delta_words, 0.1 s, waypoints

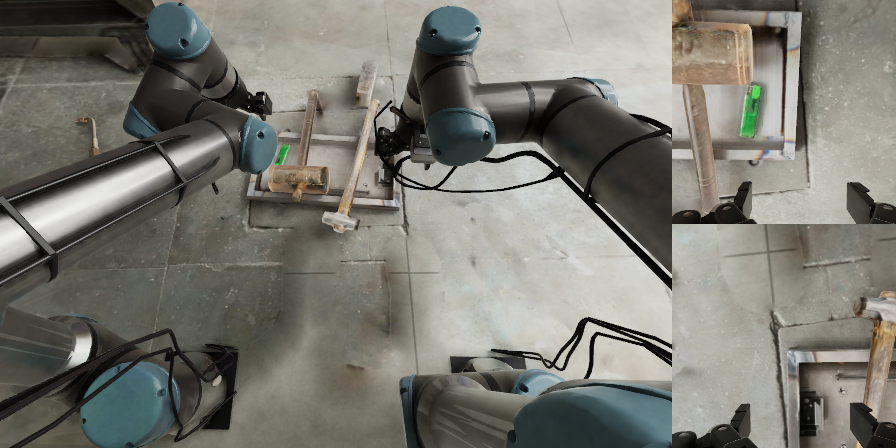R 142 603 380, 0 100 0, -100 0 8, 81. L -216 601 516, 3 94 34, -100 0 8, 77. Camera 754, -1 93 37, 100 2 0

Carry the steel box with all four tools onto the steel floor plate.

R up 12 near 1 tipaway 0 open 7 L right 1 up 13 tipaway 0 open 10
